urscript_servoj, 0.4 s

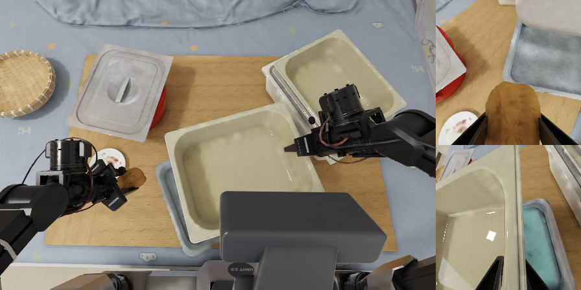R joints 28 95 -83 42 13 14, 325 -137 232, 10 46 -88, 25 -87 -42, 16. L joints 3 74 -47 30 -18 55, 251 283 194, 23 -29 -93, -81 -59 -2, 44. Camera 178 52 763, 29 0 -96, -1 -100 0
servoj([0.4876, 1.6602, -1.4410, 0.7338, 0.2210, 0.2478]) # right
rq_move(213) # right
servoj([0.0479, 1.2867, -0.8152, 0.5168, -0.3199, 0.9546]) # left
rq_move(135) # left

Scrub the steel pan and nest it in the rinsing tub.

servoj([0.1894, 1.5319, -1.5309, 0.8470, 0.2506, 0.3840]) # right
rq_move(255) # right
servoj([0.4028, 1.5235, -0.8737, 0.3879, -0.3803, 0.8934]) # left
rq_move(179) # left
